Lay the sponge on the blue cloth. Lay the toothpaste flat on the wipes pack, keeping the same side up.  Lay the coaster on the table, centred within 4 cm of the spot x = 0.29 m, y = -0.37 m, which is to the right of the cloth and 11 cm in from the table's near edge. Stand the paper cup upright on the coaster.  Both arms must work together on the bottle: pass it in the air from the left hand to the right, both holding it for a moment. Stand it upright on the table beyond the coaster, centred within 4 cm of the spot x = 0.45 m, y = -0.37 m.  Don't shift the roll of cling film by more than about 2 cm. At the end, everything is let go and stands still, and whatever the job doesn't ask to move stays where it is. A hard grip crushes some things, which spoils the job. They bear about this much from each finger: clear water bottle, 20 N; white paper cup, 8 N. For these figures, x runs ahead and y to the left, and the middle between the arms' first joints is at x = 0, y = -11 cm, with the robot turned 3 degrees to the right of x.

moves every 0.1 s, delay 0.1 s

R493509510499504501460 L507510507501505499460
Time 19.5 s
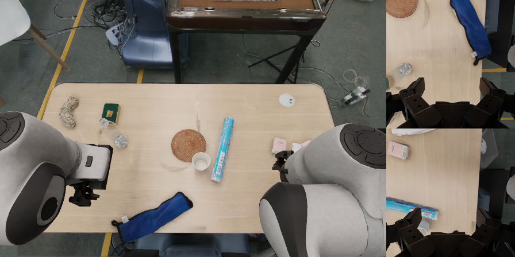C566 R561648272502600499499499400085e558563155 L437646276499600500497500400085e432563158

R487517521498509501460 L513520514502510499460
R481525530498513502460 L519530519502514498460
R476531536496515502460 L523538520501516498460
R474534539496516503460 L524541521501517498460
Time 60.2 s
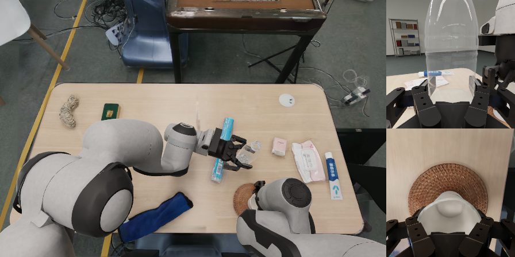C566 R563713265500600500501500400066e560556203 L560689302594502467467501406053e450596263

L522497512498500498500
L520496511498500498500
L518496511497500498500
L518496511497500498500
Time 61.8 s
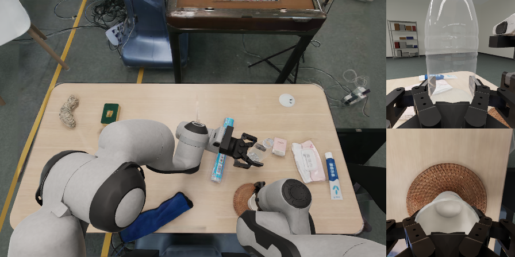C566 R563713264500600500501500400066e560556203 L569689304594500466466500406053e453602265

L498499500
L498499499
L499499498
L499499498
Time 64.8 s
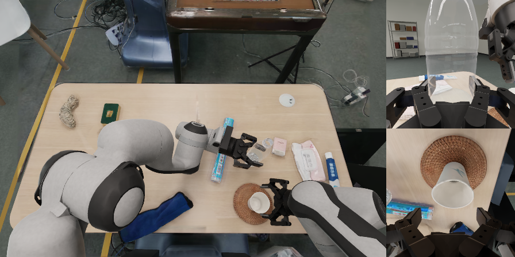C566 R561692266447584513488507401085e572557178 L568689304594500466466500406053e453602265

R510458526504504528500
R512462530503504527500
R514467532502503527500
R516474536501502526500
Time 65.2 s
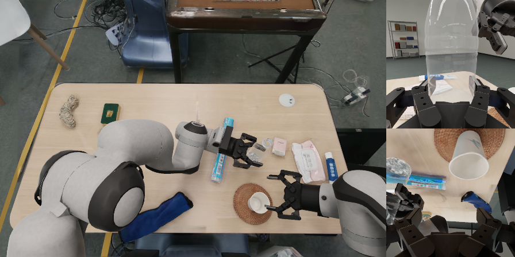C566 R562676274423559524478510403085e575557181 L568689304594500466466500406053e453602265

R518481538501502525500
R520489541500501523500
R521496543500501523500
R521504542499500521500
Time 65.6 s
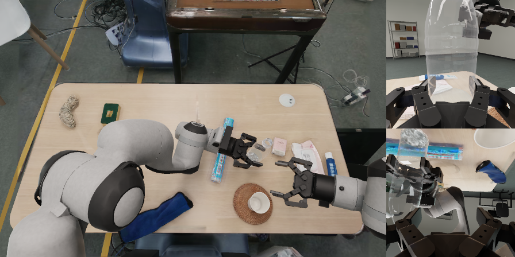C566 R565667283412535531470509405085e574557196 L568689304594500466466500406053e453602265

R519511537498499518500
R518516530498498515500
R513517519497497510500
R511514515497497509500
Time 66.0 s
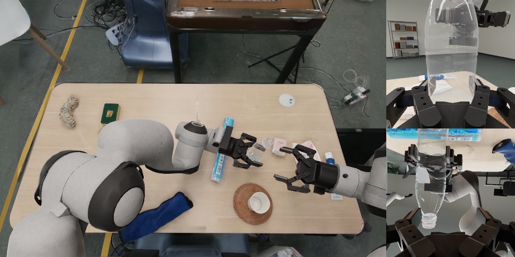C566 R569666295408515535466506406085e570564224 L568689304594500466466500406053e453602265

R509510513497497509500
R508506513498498509500
R508506512498498508500
R507507510498498508500
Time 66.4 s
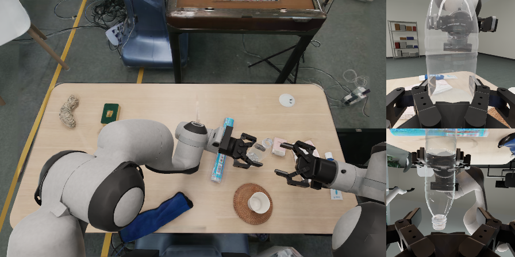C566 R571666299407508536465504407085e571569233 L568689304594500466466500406053e453602265

R507507509498497508500
R506507509498497508500
R506507508498497507500
R504508505497497505500
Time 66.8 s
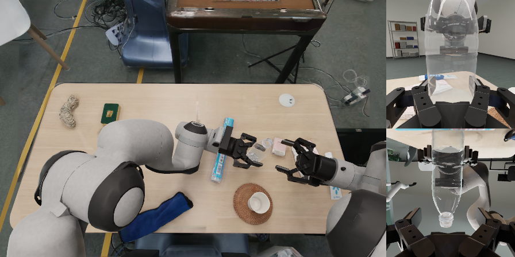C566 R572666301407502536464504407085e572572237 L568689304594500466466500406053e453602265

R503507502497497504500
R502506500497497503500
R502505500497497502500
R502505500497497502500
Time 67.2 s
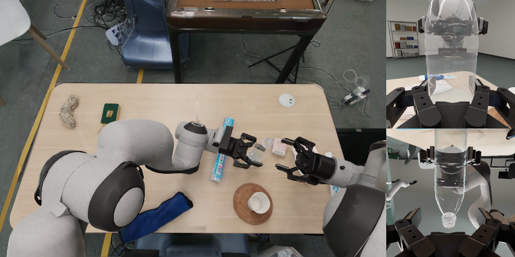C566 R573666302407501536464503407085e573574240 L568689304594500466466500406053e453602265

R502506500497497502500
R501505499497497501500
R501504499497498501500
hold
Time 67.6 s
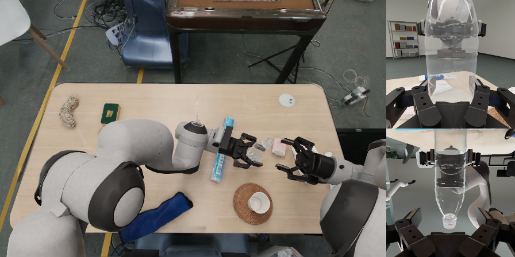C566 R573668302406500535465501406085e573576242 L568689304594500466466500406053e453602265

R500498498
R500497498
R500497498
R500497498
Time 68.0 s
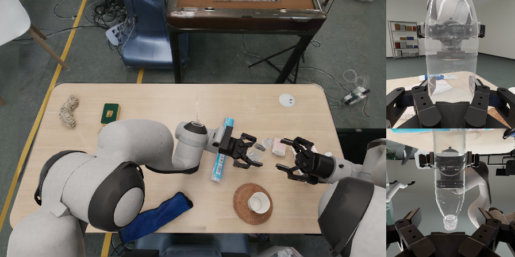C566 R573668303406500534466500406085e573577242 L568689304594500466466500406053e453602265

R499497498
R499497498
R499497499
R499497499
